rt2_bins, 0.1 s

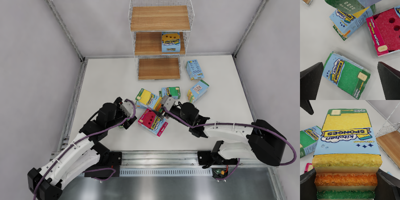R 229 8 199, 56 83 -8, 81 -52 25, 67. L 213 161 155, 68 -52 -52, -71 -63 -30, 85. Camera -158 15 939, 49 3 -87, 0 -100 -4

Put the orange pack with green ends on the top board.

0 132 125 135 130 128 122 174 128 130 127 126 127 134 0
